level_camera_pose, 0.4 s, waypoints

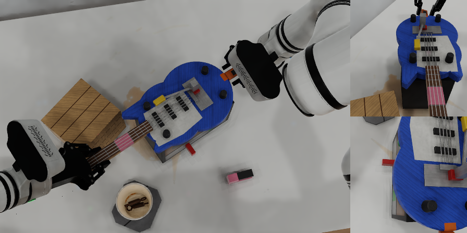R 114 880 354, -34 94 7, -54 -26 80, 30. L -141 879 182, 55 75 38, 57 0 -82, 23. Camera 1037, 0 96 29, 100 0 0
R529720338466594507446474580030 L465720296555575538557500418023

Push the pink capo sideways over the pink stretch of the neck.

R533712333466594506473484595031 L465720296555574538556501417000
